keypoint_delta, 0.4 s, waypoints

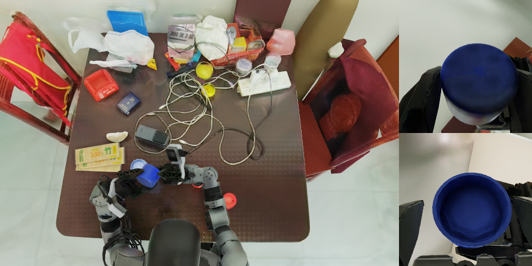R -134 787 176, -66 -74 -13, -75 63 20, 76. L -140 784 160, 87 -46 19, 49 74 -45, 53. Camera 1108, 0 94 35, 100 0 0

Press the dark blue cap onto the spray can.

R517521503504496500495504502 L500500500480470518520530482
